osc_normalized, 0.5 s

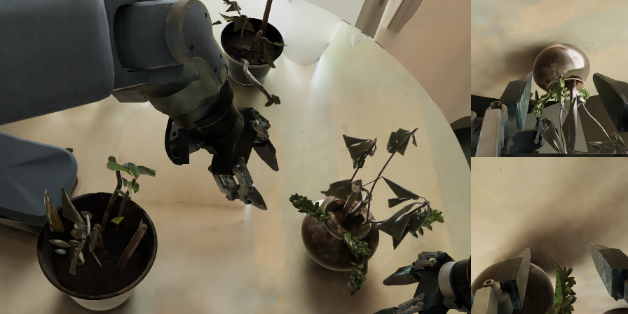R 299 -114 46, 23 37 -90, -85 53 1, 57. L 421 44 139, -7 -52 -85, 93 -34 13, 57. Camera -7 206 845, 55 -14 -82, -8 -99 12

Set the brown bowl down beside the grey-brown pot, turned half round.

[0.160, -0.178, 0.152, 0.039, -0.023, 0.573, -0.23, -0.206, -0.007, 0.127, 0.013, 0.062, 0.471, -0.24]
